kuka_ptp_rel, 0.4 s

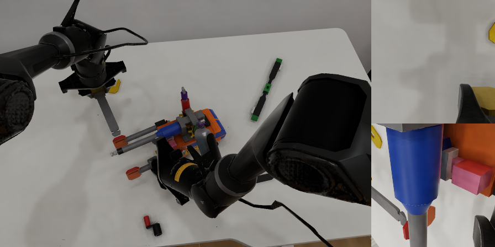R joints 54 140 -60 23 -36 92, 313 54 68, 57 45 -69, -66 -25 -71, 12. L joints -19 148 -113 17 46 -48, 514 178 84, 23 10 -97, 33 -94 -2, 30. Camera 19 24 718, 51 -6 -86, -11 -99 0

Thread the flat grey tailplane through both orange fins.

R: GRIP(3.0)
L: PTP_REL {A1 -0.57, A2 -1.45, A3 3.23, A4 1.20, A5 -2.15, A6 -1.62}
L: GRIP(19.0)
